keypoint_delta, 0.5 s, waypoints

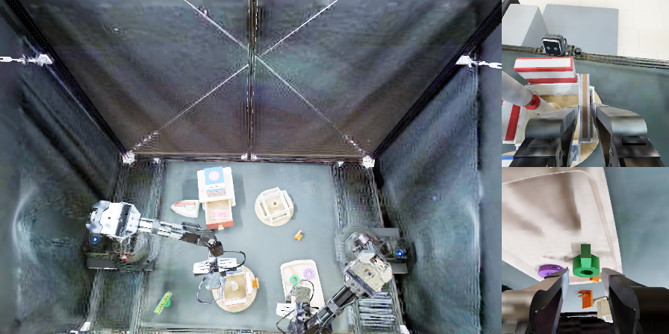R 195 1203 39, 9 77 63, -99 -1 15, 30. L -95 1135 72, 9 77 -64, -99 2 -12, 10. Camera 1256, 2 90 44, 100 -2 0

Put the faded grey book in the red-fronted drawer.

R500500500495500501504500499 L474362503559509523536506530
